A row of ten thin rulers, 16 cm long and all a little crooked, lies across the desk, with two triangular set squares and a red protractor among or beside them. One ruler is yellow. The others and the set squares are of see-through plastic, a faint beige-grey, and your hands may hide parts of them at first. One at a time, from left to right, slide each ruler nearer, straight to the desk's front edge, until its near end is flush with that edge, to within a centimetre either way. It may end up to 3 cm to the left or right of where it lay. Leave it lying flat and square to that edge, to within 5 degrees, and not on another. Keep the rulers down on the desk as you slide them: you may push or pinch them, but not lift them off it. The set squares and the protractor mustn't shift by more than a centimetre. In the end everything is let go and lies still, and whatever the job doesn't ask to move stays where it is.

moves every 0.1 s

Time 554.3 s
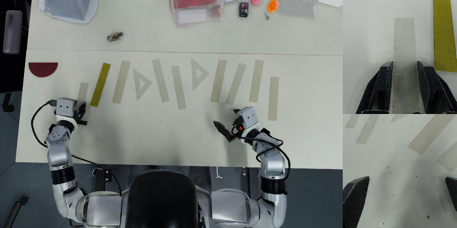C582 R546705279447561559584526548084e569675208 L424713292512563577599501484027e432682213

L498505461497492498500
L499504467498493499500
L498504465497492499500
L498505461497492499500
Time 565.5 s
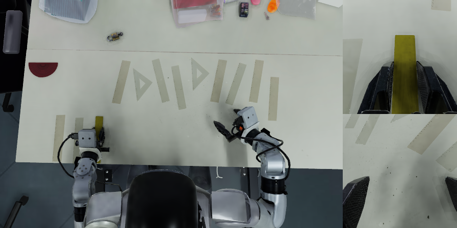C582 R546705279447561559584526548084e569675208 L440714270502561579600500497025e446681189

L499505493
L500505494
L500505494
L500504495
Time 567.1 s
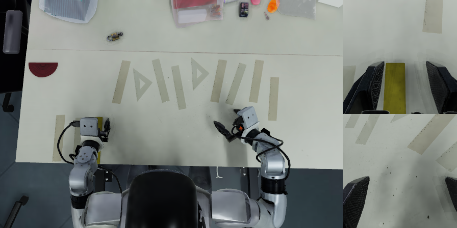C582 R546705279447561559584526548084e569675208 L443709278504564577600499495047e441686202

L513492530501504500500
L515492535502504499500
L515491537502505500500
L515494537502504500500
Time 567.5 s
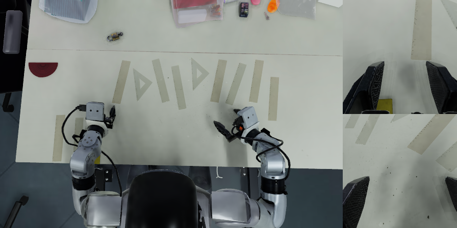C582 R546705279447561559584526548084e569675208 L448707290509564576599499489047e440688215

L516495539502504500500
L515495539503504500500
L513497538503504500500
L512496538504503500500
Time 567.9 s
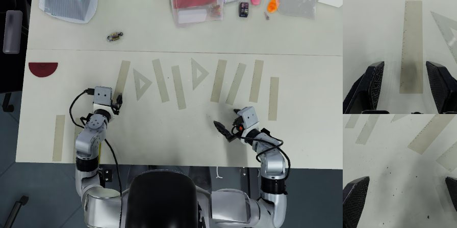C582 R546705279447561559584526548084e569675208 L454709301513565575599498484047e441688227

L511494536505503500500
L509493531505502501500
L507492526505502500500
L506490524505502500500
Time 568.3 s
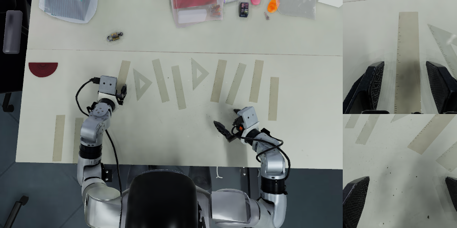C582 R546705279447561559584526548084e569675208 L457710309515565574598498481047e442686234

L506489521506502500500
L504488520506501501500
L503487519506501500500
L504486519506501500500
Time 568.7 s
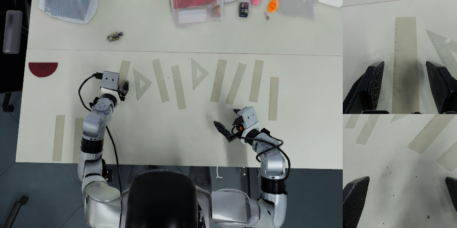C582 R546705279447561559584526548084e569675208 L458711312517566573598498480047e443685237

L504486518507501500500
L504485518507500500500
L504484516507500500500
L503484513506500500500
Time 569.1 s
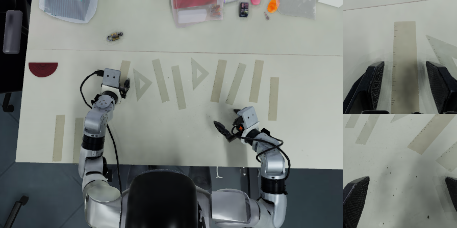C582 R546705279447561559584526548084e569675208 L459712314516566574598499479047e443685238

L502484511506501500500
L502484511506501499500
L502484511506500499500
L501483511507500500500
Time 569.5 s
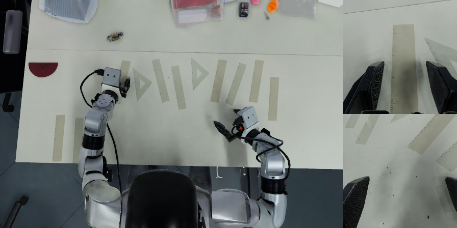C582 R546705279447561559584526548084e569675208 L459711315517565574598499479047e443685239

L500487509505500500500
L501491506504500500500
L500494504
L499498501
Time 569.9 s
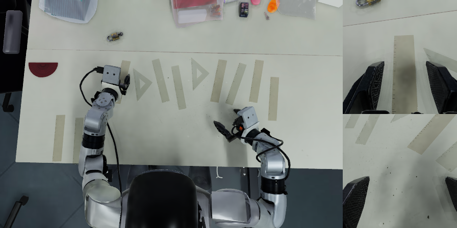C582 R546705279447561559584526548084e569675208 L460708317517562577598500479047e443684240

hold
hold
hold
hold
L500508500
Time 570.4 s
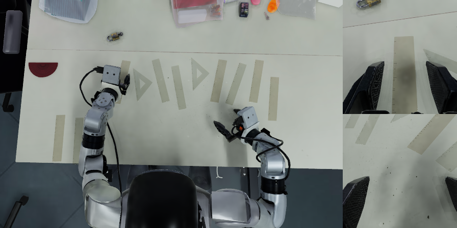C582 R546705279447561559584526548084e569675208 L459708317517561577598500479047e443684239

L500515501
L500519501
L502520500
L502514500
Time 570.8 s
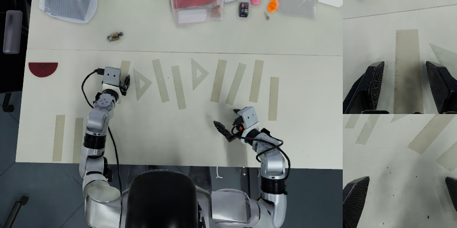C582 R546705279447561559584526548084e569675208 L459713317516561578598500479047e444685238

L502510500
L502506499499500500478
L501506498498500500478
L501506497498500500488
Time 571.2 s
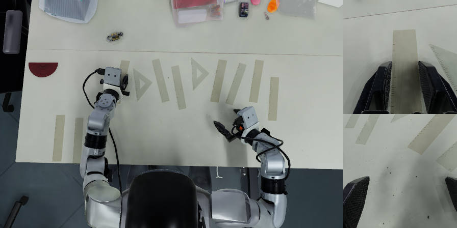C582 R546705279447561559584526548084e569675208 L459713318517560578598500479030e444685238

L501506497
L501506497
L501506497
L501506491498500500506
L501506486498499500500
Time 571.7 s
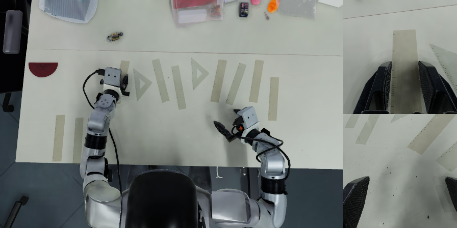C582 R546705279447561559584526548084e569675208 L459713317517559579598500480030e444686237

L500505473497498500500
L499505464497496500500
L499505457497495499500
L500505455497495499500
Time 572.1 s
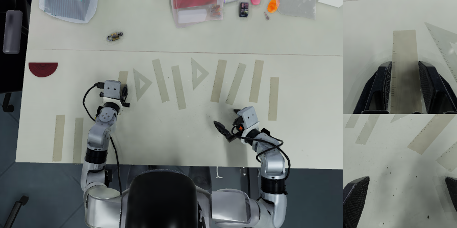C582 R546705279447561559584526548084e569675208 L458713306512558580599500485030e444689227

L501504462497497500500
L501504461497497500500
L501505459497496500500
L501504462497496499500
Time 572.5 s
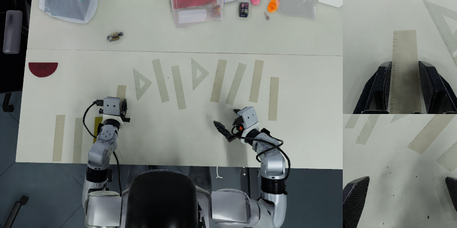C582 R546705279447561559584526548084e569675208 L458713294507559581600500491030e445691214

L501505462497497499500
L501505459497497499500
L502504463498497500500
L503504465498498500500
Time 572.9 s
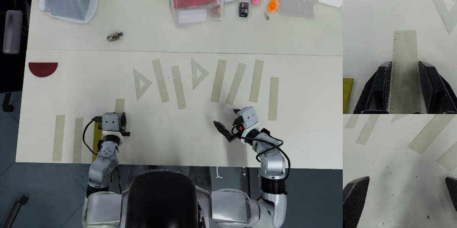C582 R546705279447561559584526548084e569675208 L457713282504559581600499496030e446688202

L503504468
L503504470498499500500
L503504475
L503505481
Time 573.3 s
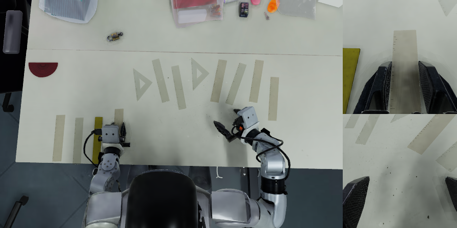C582 R546705279447561559584526548084e569675208 L457713273501558581600500499030e447684192

L503505483
L503505484497501500500
L503505485497501500500
L503505485497501500500
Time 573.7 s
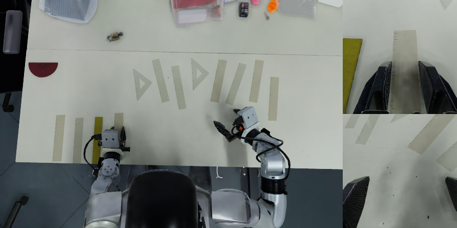C582 R546705279447561559584526548084e569675208 L457713270501558581600500499030e447681188

L503505485497501500500e493489490
L503505485497501499500e493488491
L503505486497501499500
L503505489497500498500
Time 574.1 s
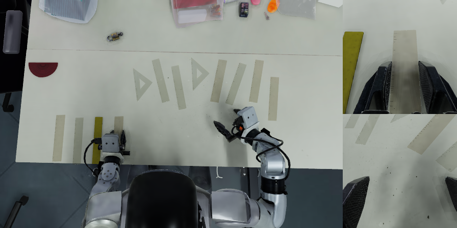C582 R546705279447561559584526548084e569675208 L457713267501558581600500498030e445679186

L503505492497501499500
L503505494497501499500
L503505494497501499500
L503505494497501499500
L503505494497501499500
L502505494497500499500
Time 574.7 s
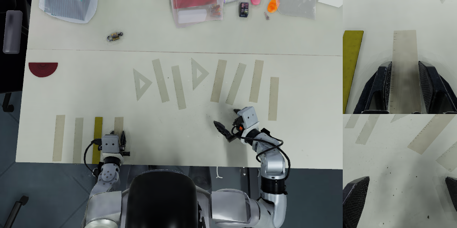C582 R546705279447561559584526548084e569675208 L457713267501558581600500498030e445678186

L502505495497500499500
L502504496
L502504496
L501503496498500500515
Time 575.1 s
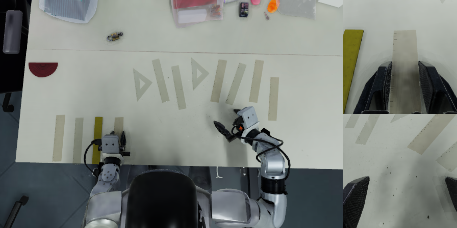C582 R546705279447561559584526548084e569675208 L457714266501558581600500498030e445678185

L501503496498500500515
L501496499498501500510
L502490503
L506487510498500499500
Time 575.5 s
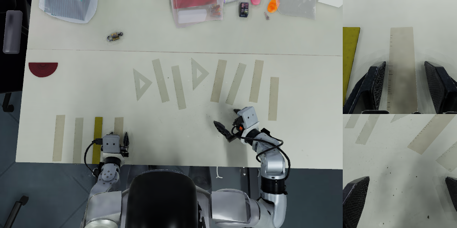C582 R546705279447561559584526548084e569675208 L458713266503562578600500497044e445680188

L508486518500497500500
L514484528501495500500e509531541
L518485531499495500500e518533552
L519489525498497499500
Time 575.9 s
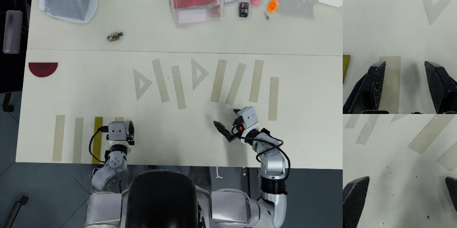C582 R546705279447561559584526548084e569675208 L464708276500562578600500501044e450689201

L518494524497496499500
L516495527497495500500
L519493532498495499500
L519496532497495500500e522502543
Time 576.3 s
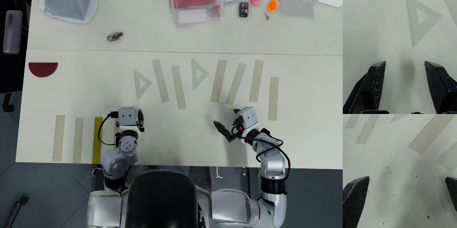C582 R546705279447561559584526548084e569675208 L470707286496565576600500506044e461694217

L519497533497494500500e517497540
L522497533498495498500
Re500500500 L517497522500496498500e509496522
L516497523500496499500
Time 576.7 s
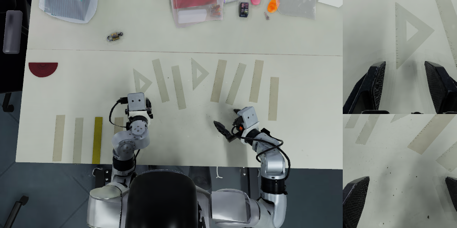C582 R546705279447561559584526548084e569675208 L475708294491568572599501511044e465693228

Re500500500 L511495518501497499500e504496517
Re500500500 L508493513502498498500e500497513
L511494518502496498500
Re500500500 L514492518503497497500e504494516
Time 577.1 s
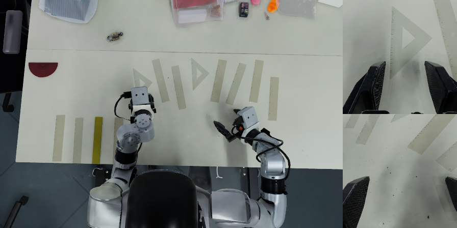C582 R546705279447561559584526548084e569675208 L478708299489570571599502513044e466692233

L517493524502496498500
L517494529501496499500
L520494534501495499500
L518497531500495499500
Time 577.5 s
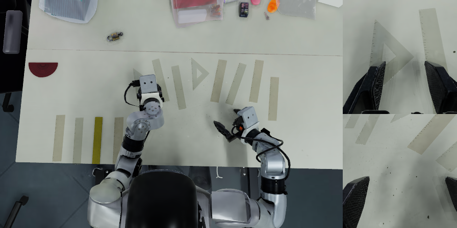C582 R546705279447561559584526548084e569675208 L483708306487571570599502516044e469689240

L515496526501495499500
L513494522502495498500
L510493519502496498500
L509491518503497498500
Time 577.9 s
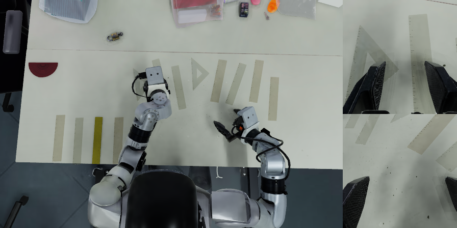C582 R546705279447561559584526548084e569675208 L487710312485573566598503520044e472685245

L508490516503497499500
L508489515504497499500
L507488514504497499500
L507488515504498499500
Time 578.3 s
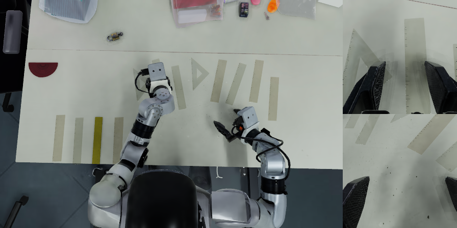C582 R546705279447561559584526548084e569675208 L489711315483574565598503522044e474682248

L508487515505498498500
L507487513505498498500
L505486510505498499500
L504485509505499499500
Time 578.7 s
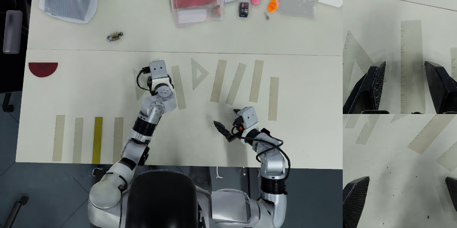C582 R546705279447561559584526548084e569675208 L490712316483574564597503523044e475681249

L504484509505499499500
L505484509506499499500
L505484509505499499500
L503489506504500499500
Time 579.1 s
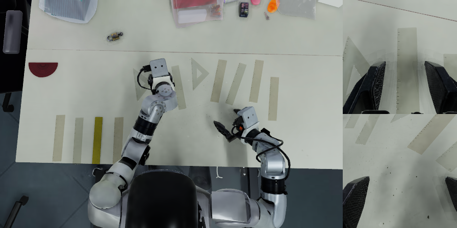C582 R546705279447561559584526548084e569675208 L491710318483573566597501523044e475680250

L502493504
L501497502
L500498501
hold
hold
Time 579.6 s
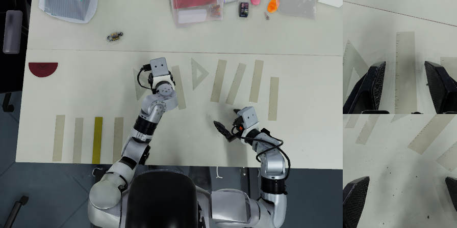C582 R546705279447561559584526548084e569675208 L491708319483572568597501523044e475680251

hold
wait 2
L497503511
L495507522
L494512526
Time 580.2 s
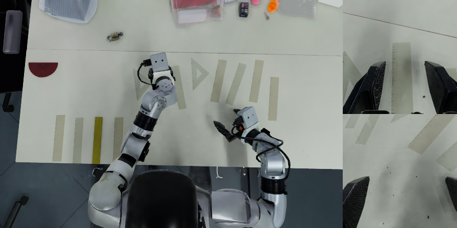C582 R546705279447561559584526548084e569675208 L491708324484571569598500522044e475677253

L492516523
L493519512
L494522503
L497516499
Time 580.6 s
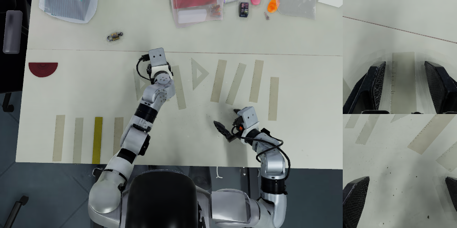C582 R546705279447561559584526548084e569675208 L489713328484571568597500523044e476672257

L498509500
L499507499499500501478
L499506497498500501478
L499506496498500501488
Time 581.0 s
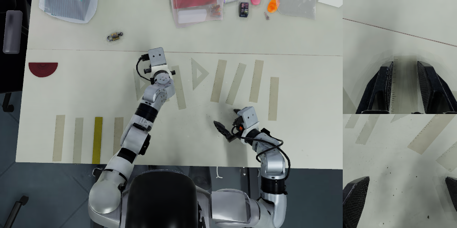C582 R546705279447561559584526548084e569675208 L489713329484570569597499523027e476671258

L499506496
L499506496
L499506496
L501506491498502501506
L502506485498503501500
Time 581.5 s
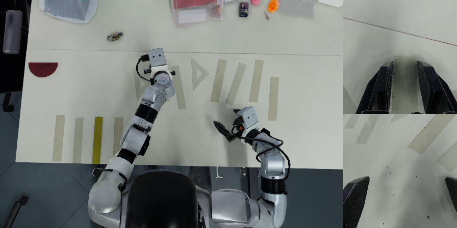C582 R546705279447561559584526548084e569675208 L489713329484570570597499524027e476672257

L506505473498507500500
L510505463498511500500
L513505456497514500500
L513505454496515501500
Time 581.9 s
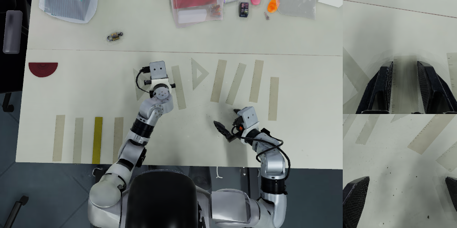C582 R546705279447561559584526548084e569675208 L491713318490569572599500514027e472683247

L512505459497514500500
Re500500500 L509505474497510500500e494511484
L508505472497509500500
L507506464497509500500
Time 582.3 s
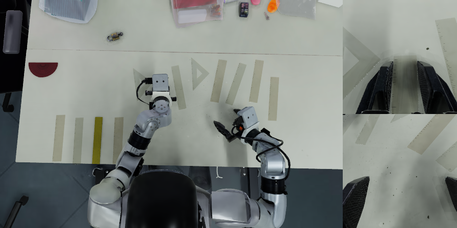C582 R546705279447561559584526548084e569675208 L493713309496569572600500505027e470688241

L508505460497510499500
L506505459497508500500
Re500500500 L504506472497505500500e494507482
L503505469498503500500
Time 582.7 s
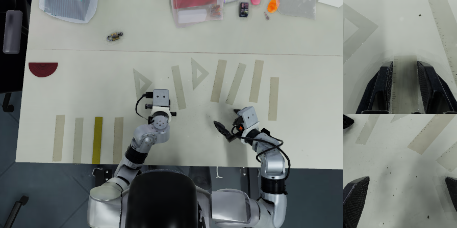C582 R546705279447561559584526548084e569675208 L494713297502570572600500498027e468692232

Re500500500 L502506478498502500500e494505486
L502505475
Re500500500 L502506484497502500500e494502492
Re500500500 L503505488497502500500e493501496
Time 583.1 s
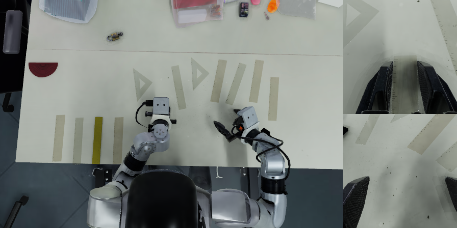C582 R546705279447561559584526548084e569675208 L494713291502570572600501497027e466693227

L502506481497502500500
L501506472
L501506468
L501506472
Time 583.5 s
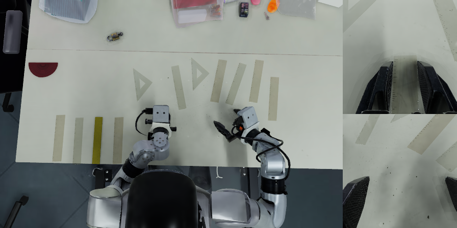C582 R546705279447561559584526548084e569675208 L494714284503570572600499497027e464694223

L501505480
L500505483
L499506484
L499506484
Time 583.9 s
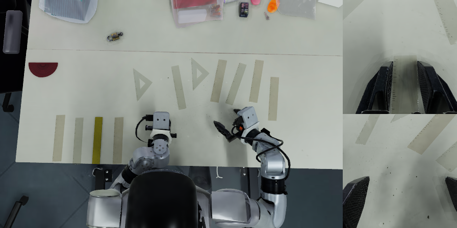C582 R546705279447561559584526548084e569675208 L495714280503570571600499496027e463694219

L499506486
Re500500500 L499505490e495500493
L499505490
Re500500500 L499506491e495500495
